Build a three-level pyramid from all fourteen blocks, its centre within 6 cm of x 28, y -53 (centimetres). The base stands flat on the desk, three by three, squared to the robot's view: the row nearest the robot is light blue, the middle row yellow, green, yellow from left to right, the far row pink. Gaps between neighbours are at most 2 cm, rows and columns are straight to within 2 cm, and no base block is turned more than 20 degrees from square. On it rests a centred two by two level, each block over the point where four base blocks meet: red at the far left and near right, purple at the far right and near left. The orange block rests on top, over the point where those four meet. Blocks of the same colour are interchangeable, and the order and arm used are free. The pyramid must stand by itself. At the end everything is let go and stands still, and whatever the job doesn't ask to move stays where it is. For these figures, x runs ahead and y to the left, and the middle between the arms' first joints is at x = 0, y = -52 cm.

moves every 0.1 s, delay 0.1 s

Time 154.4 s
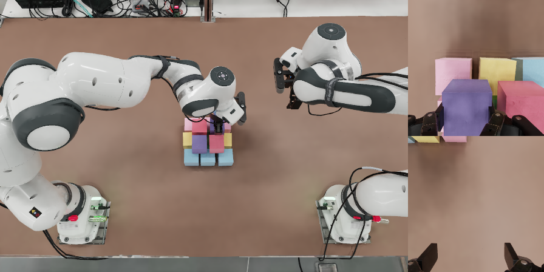C569 R582713371500600500499500600086e631589277 L513734350500600500501500400054e415610311

L500501500500500500511
L500492500500500500511
L500483500500500500506
L498467500
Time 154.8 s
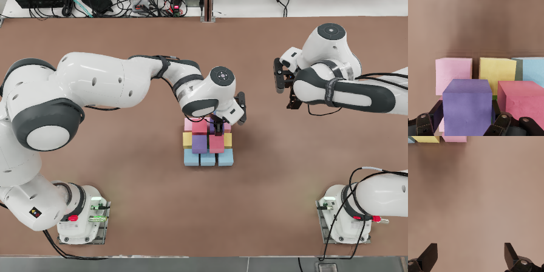C569 R582713371500600500499500600086e631589277 L513733350500600501501501400065e414609310

L496454500
L485454507498499501522
L477460512497498501522
L461473525495497501521
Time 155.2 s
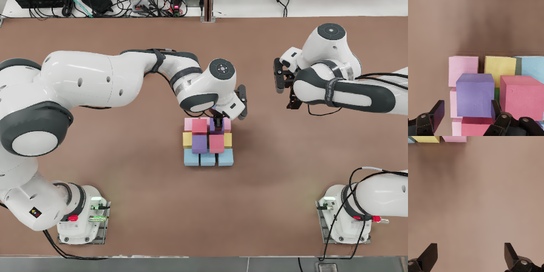C569 R582713371500600500499500600086e631589277 L511720354500600505503505400077e410605307

L447486535494496500509
L435495544494496500500
L429498548494495499500
L429499549495495499500
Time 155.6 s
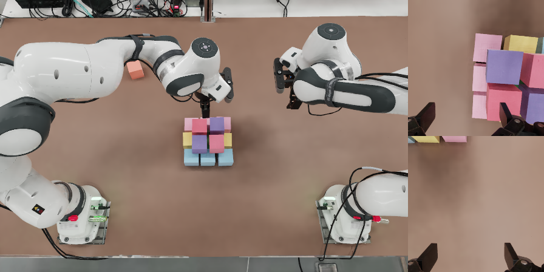C569 R582713371500600500499500600086e631589277 L493717368498600504509504400086e403601306

L432499548496496498500
L436502547496496497500
L438505546496496497500
L439508547496496497500
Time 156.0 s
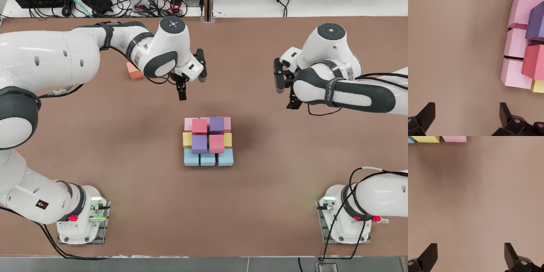C569 R582713371500600500499500600086e631589277 L471717386497600503516503401086e396599307

L439509549497496497500
L440511550497496496500
L442513551497496496500
L443516552496496496500
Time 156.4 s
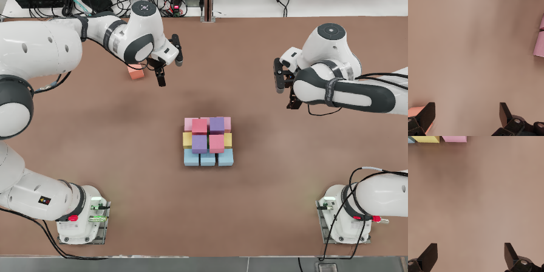C569 R582713371500600500499500600086e631589277 L448718402496600503522504403086e391600310

L445519554496496495500
L448521558496496495500
L449522560496496495500
L455525557496497495500
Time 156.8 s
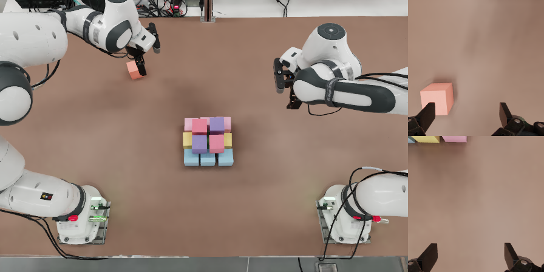C569 R582713371500600500499500600086e631589277 L427721417496600503529504404086e387603316

L462526552497497495500
L476528540496498495500
L487529530497500495500
L499528519497501495500
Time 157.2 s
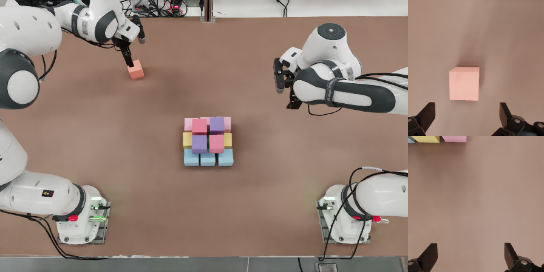C569 R582713371500600500499500600086e631589277 L413727429496600502534503406086e384608324

L506526512497502495500
L508522508497502495500
L508518507498502496500
L508513507498502496500
